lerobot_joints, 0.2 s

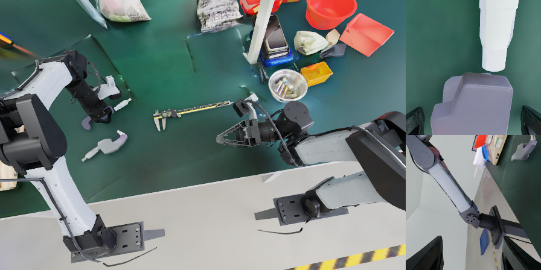R joints 21 89 15 73 -69 74, 204 -65 161, 1 100 0, 28 0 -96, 50. L joints 2 131 104 -64 0 61, 433 328 15, -2 0 -100, -86 -52 1, 78. Camera -4 5 700, 39 -4 -92, -16 -99 -3
{"right_j1.pos": 20.7, "right_j2.pos": 88.5, "right_j3.pos": 15.5, "right_j4.pos": 73.2, "right_j5.pos": -68.7, "right_j6.pos": 73.8, "right_grip.pos": 50, "left_j1.pos": 2.3, "left_j2.pos": 130.7, "left_j3.pos": 103.8, "left_j4.pos": -64.0, "left_j5.pos": -0.3, "left_j6.pos": 61.0, "left_grip.pos": 80}

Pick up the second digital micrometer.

{"right_j1.pos": 20.7, "right_j2.pos": 88.5, "right_j3.pos": 15.5, "right_j4.pos": 73.2, "right_j5.pos": -68.7, "right_j6.pos": 73.8, "right_grip.pos": 51, "left_j1.pos": 2.4, "left_j2.pos": 130.3, "left_j3.pos": 103.6, "left_j4.pos": -63.6, "left_j5.pos": -0.3, "left_j6.pos": 60.9, "left_grip.pos": 77}
